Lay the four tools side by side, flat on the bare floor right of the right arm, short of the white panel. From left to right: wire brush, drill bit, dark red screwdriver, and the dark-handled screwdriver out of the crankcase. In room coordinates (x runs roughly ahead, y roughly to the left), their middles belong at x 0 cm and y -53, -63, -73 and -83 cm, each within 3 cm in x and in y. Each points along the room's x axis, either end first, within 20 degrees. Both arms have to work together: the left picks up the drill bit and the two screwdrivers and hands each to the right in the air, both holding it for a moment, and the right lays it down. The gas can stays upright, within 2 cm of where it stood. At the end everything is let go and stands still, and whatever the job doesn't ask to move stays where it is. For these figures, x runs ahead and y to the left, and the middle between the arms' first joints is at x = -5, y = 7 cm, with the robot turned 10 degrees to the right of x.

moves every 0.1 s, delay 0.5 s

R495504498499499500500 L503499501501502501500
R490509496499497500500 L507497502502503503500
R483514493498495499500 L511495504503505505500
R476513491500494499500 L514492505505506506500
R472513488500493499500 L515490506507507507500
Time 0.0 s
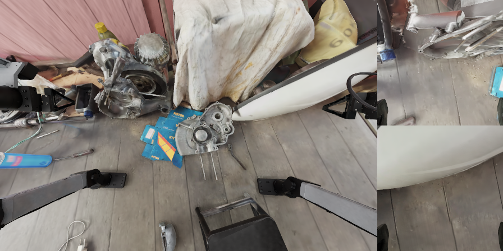C570 R618579292501589546600500496098 L379580303504589545600499494099

R471515487500494499500 L516488506509507507500
R471517487500494499500 L517487506509508508500
R471519487500494498500 L517486505509508508500
R472519487500494498487 L517487506510508508492
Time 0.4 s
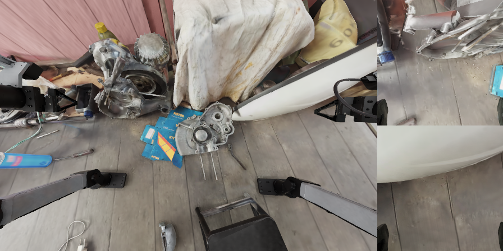C570 R614584291499591542600501501098 L382580304504589545599501489099

R473519487500495499487 L516487507510507507492
R474519487500495499483 L516488506510507507490
R473519486500495499489 L516488507511508507494
R473519486501495499484 L517489507511508507491
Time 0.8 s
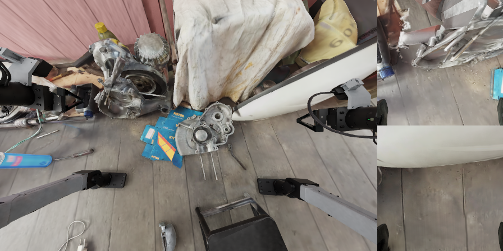C570 R604591287495592538599500512098 L389577306503586551598509480099

R474519486501495499489 L517489507511509507493
R475519486501495500484 L517489507511509506491
R475520486501495500489 L517489508510509506493
R474520485502495500484 L517490508511509505491
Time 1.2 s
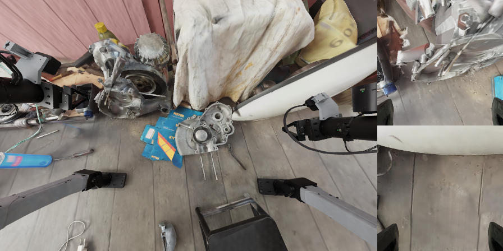C570 R594600282493594535597499522078 L396575310503581558595517472087

R474520485502495500488 L518490509511508505493
R475520484502495501486 L517492509510508505492
R476520484502495501492 L518490509511508504495
R477520483503494501500 L517491510511509504500
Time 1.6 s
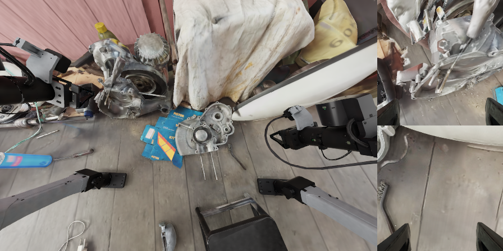C570 R584608277491594532595498533057 L402573313505575566591524466075

R477520484503494502500 L518492509511509503500
R477520483503494502500 L518492509511509503500
R477520483503495503500 L519492508510509502500
R478521482504495503500 L519492509510508502500
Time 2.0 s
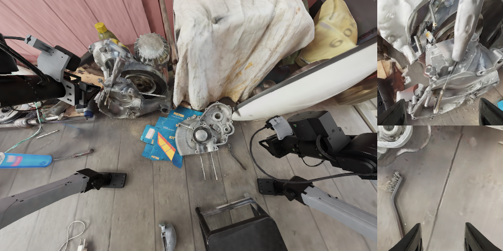C570 R574617272488595530590498543037 L409572317509568573587530461064

R480521483504495503500 L519492509510508501500
R488513489503498502500 L514495506507506502500
R491512493503499502500 L511499506504505502500
R490512495503499502500 L511499508504505501500
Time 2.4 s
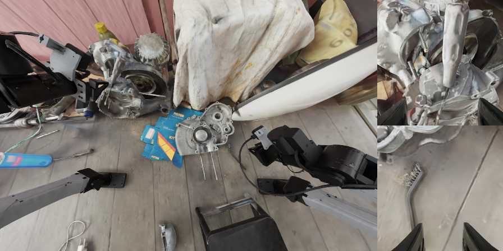C570 R566625266483594529585498553036 L416571322515560579583536457063

R491514493502498501500 L512500509504505501500
R493513494 L511502507503505501500
R496512497 L510502506502505501500
R498510499501501501500 L508502505501504501500
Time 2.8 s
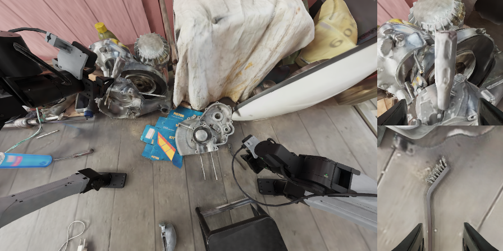C570 R559633260479593530580499560036 L421569325520553583581539456063

R499509500 L508502505501504501500
R498508500 L507501505501503501500
R498508500 L507501505501503500500
R498508499 L507501505501503500500
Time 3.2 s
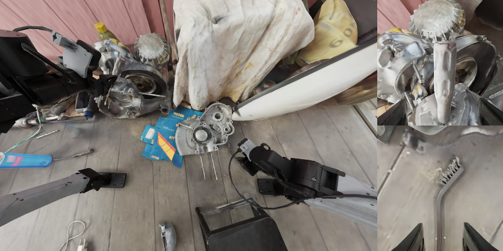C570 R557637258477592530578499562036 L423570328521550584580541456063

R499506499 L506500504502503500500
R499503500 L505499502501503500500
L505499501501503501500
R498499501 L504498501501503501500
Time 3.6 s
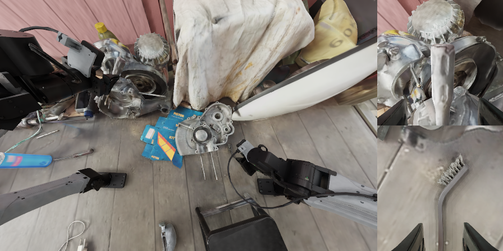C570 R556640258476592530578500562036 L424571329522550584579541455063

L504498500501503501500
R498499501 L504498500501503500500
L504498500
L503498500
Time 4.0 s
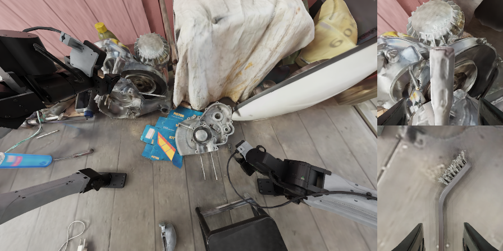C570 R556642258477592530578500562036 L424571330522549584579541455063

L502499500
hold
hold
hold
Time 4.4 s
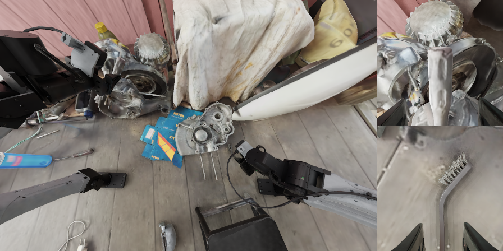C570 R556642258476592531579500562036 L425571330523549584578542454063

hold
R500502500 L501501503
R501504499 L501503506
R502505499 L501503505
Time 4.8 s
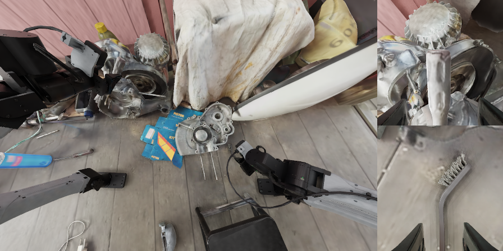C570 R556642258476592531579499561036 L425571330524549584578542453063

R502506499 L501503506501500500500
R501506499 L501502506
R502507499500499499500 L500505507
R503506499 L500508505
R502505499 L500508506
R502506499 L500507507
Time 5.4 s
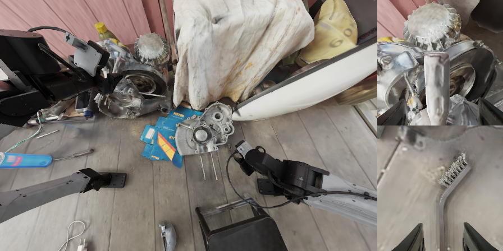C570 R556643258476592532579500561036 L426571332524548584578542453063

R502507499 L500507508
R502506499 L500506505
R502505499 L500505505
R502506500 L500504506
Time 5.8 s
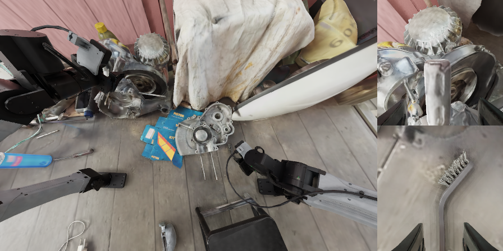C570 R556645258476592532579500561036 L427572334525547585578542454063

R502507500 L500505508
R502506499 L499505507
R502506499 L499503506
R502507500 L498501506
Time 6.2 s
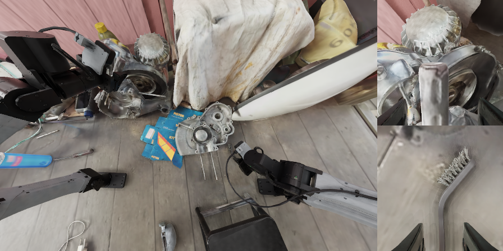C570 R556646258476592532579499561036 L428573336525547584578542453063

R502507500 L498500505
R502507499 L497499504
R502507500 L496498503
R502507500 L496497503
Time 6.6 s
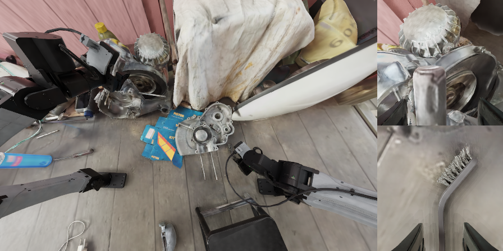C570 R556648258476592532579500561036 L429575337525548584577542452063

R502508499 L496497503
R502508499 L496497503
R502508499 L496497502
R502507500 L498496501
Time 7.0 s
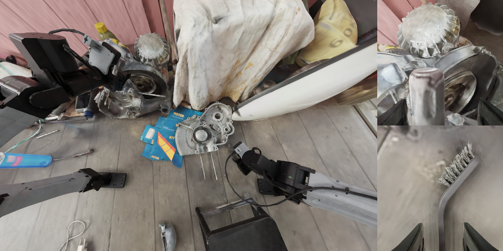C570 R556650258476592532579500561036 L430576338525548584577542452063

R503509499 L499496501
R505511498 L500496501
R500500500500500500500 L500500500
R500500500500500500500
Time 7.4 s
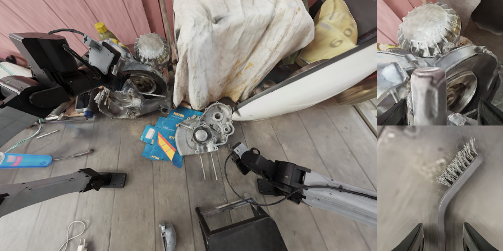C570 R556652258476592532579500561036 L429576339525548584577542453063

hold
L499503499
R501500499500500500464 L499503499499500501460
R501500499500500500464 L499503499499500501460
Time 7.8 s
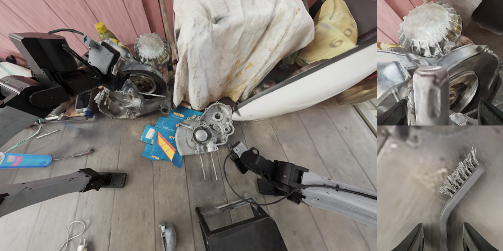C570 R555652259474590534579500561036 L429576339525548584577542453063

R501500500500500500488 L499503499499500501460
R501500500500500500494 L502504497498501500474
R501500500500500500494 L502503497498501500475
R501500500500500500494 L502503497498501500475
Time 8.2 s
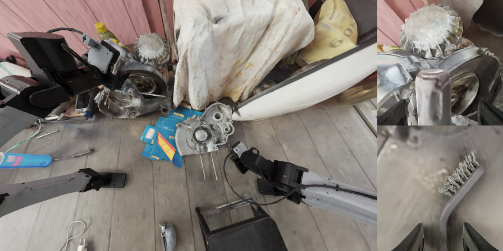C570 R555652259474590534579500561024 L429576339525547584578542453053

L502503498
L501503498
L501503498
L501502499
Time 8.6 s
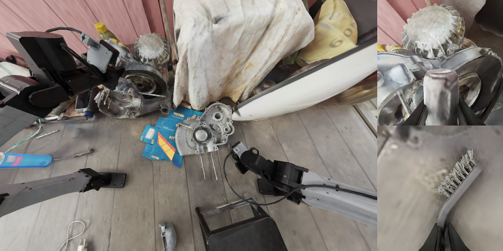C570 R555652259473590534579500561007 L428575340524547585578543454026

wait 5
R500491500 L502500500
R500482500 L504498500
R502470501497496500494 L506496502
R500459504496493502494 L507493503
R500461505493488504494 L510491504
R504470503490484505494 L512489505
R510481500487480503494 L514486506
R511484499486477503494 L517482506503501497490
R512485501487476503494 L519479506504501496490
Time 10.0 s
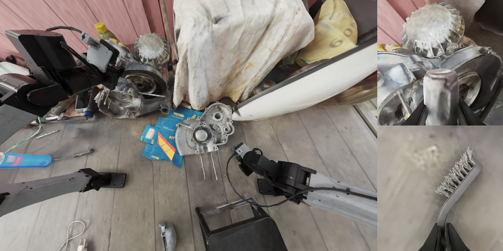C570 R560650257480593530579498562007 L428575340524549584577543453026

R515487502488475503494 L521475507505502496490
R519487505490477503494 L523472507506503495490
R522487509493479503494 L525468507507503494490
R523486514497483505494 L527465507508504493490
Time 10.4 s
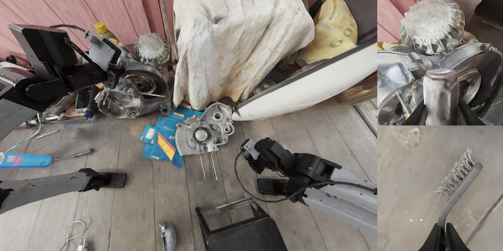C570 R568644257481597514574504567007 L428576340521552583577543453026

R525486517500486505494 L529461508509505492490
R526485519503490506494 L531458508510505491490
R527484521505492506494 L524464507508503493490
R528485521507496506494 L512470509507499495490
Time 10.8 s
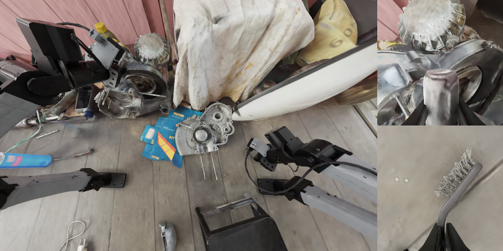C570 R579642255484599494563515576007 L429577341517556581577544453026

R529485521509499506494 L510472510506498496490
R531487519510502506494 L510471510507498497490
R532487519512504506494 L509470510507497497490
R533488517513506505494 L508470509507497497490
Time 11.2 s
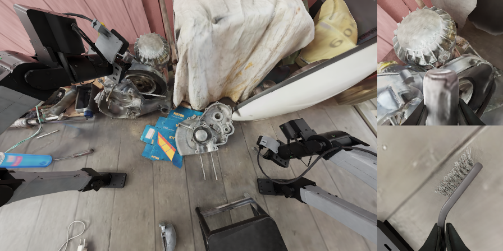C570 R590639257483598489558519580007 L437572342523554581575542450026

R533488516514507504494 L507470509507497497490
R534490515515509502494 L507470510507496497490
R535492515516510501494 L506471510507496497490
R535495512516511500494 L506471510507495497490
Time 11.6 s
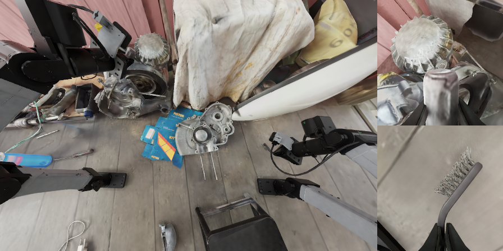C570 R602638261480598495562517577007 L440569343525554580575541448026

R535497508514512500494 L505472510507495497490
R533501504513513500494 L505471510508495497490
R532504502512513500494 L505471510508495497490
R530507500511514500494 L505472509507495498490
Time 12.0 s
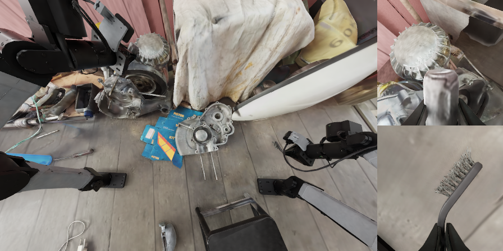C570 R614637262479597507572511568007 L444565345527554580574541447026

R529509500511513500494 L505472509507495498490
R518507502508509501494 L502475508507495497490
R511510503506506502494 L501476508507495497490
R509513504506505502494 L499478507507495497490
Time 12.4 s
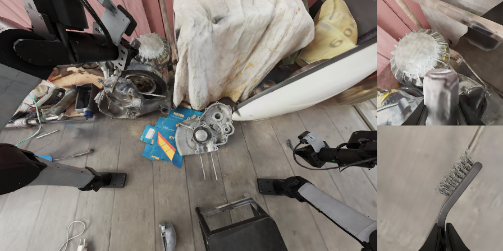C570 R627638263485596523584500555007 L447562346527554580575541447026

R509515503505505502494 L500478507507496498490
R506512502504504503494 L500479507507496498490
R503510503504502503494 L499480506507496498490
R501509504504501502494 L498481505507496498490
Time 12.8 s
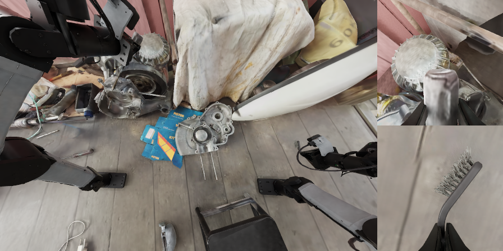C570 R637641261493594532591493541007 L449560347527554580575541447026

R499508505504500502494 L497482505507496498490
R499508504503500503494 L497482505507496498490
R500508505503500503494 L497482505507496498490
R500508504503500503494 L498483504506496498490
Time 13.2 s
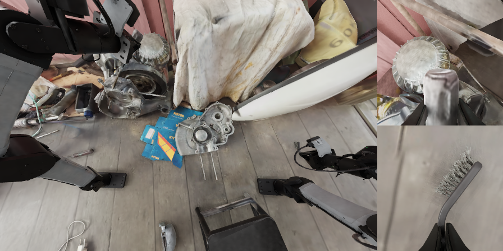C570 R640646261496594535593491536007 L450559348527554580575541448026

R499505504503500503494 L498487503504497498490
R499502504503500502494 L499493502502498499490
R500500505503500502494 L500499502
R500499505503500502494 L501502502
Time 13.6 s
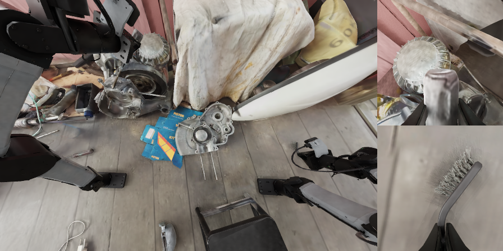C570 R640649261496594535593490536007 L450558348526553581575541449026

R500499505503500502494 L501502501
R501499505503500502494
R501498505503500501494
R501498504
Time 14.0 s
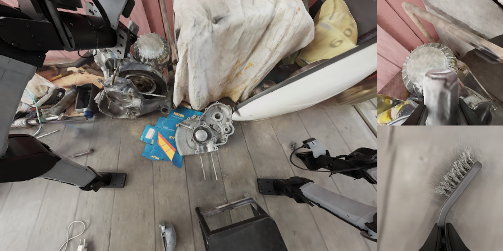C570 R640651261496594535593491536007 L449554349524549584577543453026

R502498503
R502498502
R502499501
R502499501
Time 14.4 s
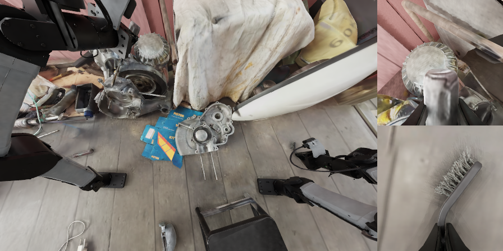C570 R640651261494593536593492535007 L450554349524549584577543453026

R502499501
R502499500
hold
R502499501
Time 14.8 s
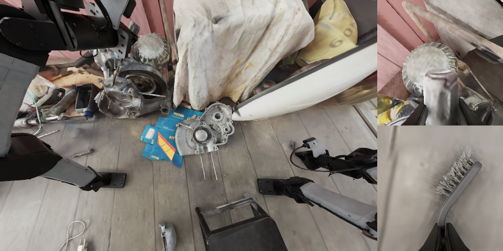C570 R639651262494593537593492535007 L450554349524549584577543453026

hold
hold
R501498501
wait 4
R500500500500500500534
R500500500500500500534
R500500500500500500521
hold
hold
hold
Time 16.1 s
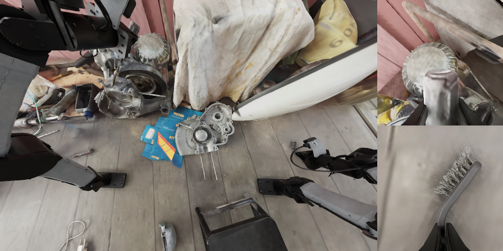C570 R640651262494592538593491535012 L450554349524549584577543453026

R500490500 L501501495499500499490
R499480500 L503503490497501499490
R493470501499499501500 L505506483494501498490
R488466503498498502500 L506506477492501497490
R478470505496497505500 L508504473491501495490
R471475506494497507500 L509500471491500494490
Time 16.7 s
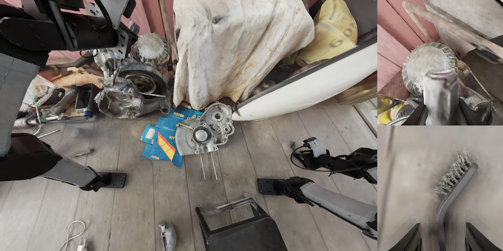C570 R640650262494592538593492535039 L450554349524549584577543453026

R466480505492497509500 L509496470492500492490
R465482504491498509500 L510497471492499491490
R464484504491499509500 L510501471491499491490
R463485503491499509500 L509500470491499491490
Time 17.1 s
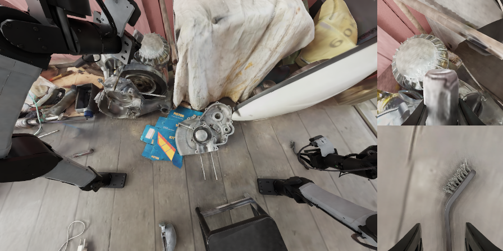C570 R637641262490593536593496537039 L452559345524556579576539449026

R462485503492500509500 L509499469491499490490
R461485503492501510500 L509500468491498490490
R460485503493502511500 L509504468490498490490
R459484503493502512500 L509510469488498491490
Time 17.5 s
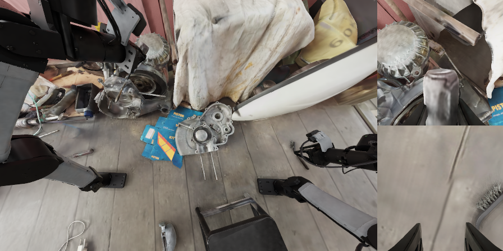C570 R625634264477594526589510544039 L456562336527564572577530444026

R457484503493502512500 L509514470487498492490
R456484502493502513500 L510515471487498492490
R456484501493503513506 L511515470488498491490
R455484500493503513506 L511514470488497490490
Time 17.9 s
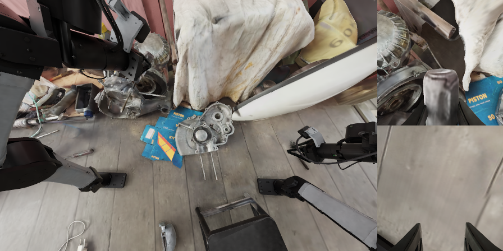C570 R612629265467593516585523547039 L461563327532568566579518442026

R455483499493504513505 L511512471489497489490
R455483497493504513500 L512511473489497489490
R455482497493504513500 L512512473489497489490
R455481497494504513500 L513514473489497488490
